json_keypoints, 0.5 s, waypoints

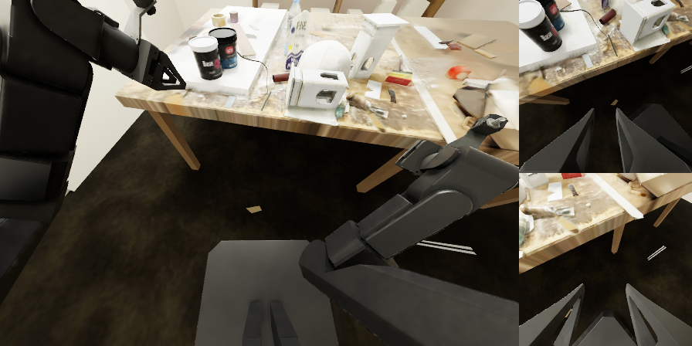R 422 -387 85, 54 -51 -67, -69 -73 0, 60. L 569 216 210, 53 -38 -76, -58 -81 0, 32. Base. Camera 216 26 392, 51 0 -86, -1 -100 0
{"right": {"points": [357.1, -325.5, 165.6, 449.3, -357.5, 85.0, 394.0, -415.7, 84.9]}, "left": {"points": [505.5, 262.3, 300.9, 554.0, 195.2, 210.3, 584.2, 237.4, 210.1]}, "base": [0.0, 0.0, 0.000]}

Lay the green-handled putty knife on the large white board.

{"right": {"points": [357.0, -325.6, 165.7, 449.8, -357.0, 85.2, 393.8, -416.1, 85.0]}, "left": {"points": [505.4, 262.4, 300.9, 553.9, 195.0, 210.4, 584.4, 237.6, 210.1]}, "base": [25.0, -2.7, 0.042]}
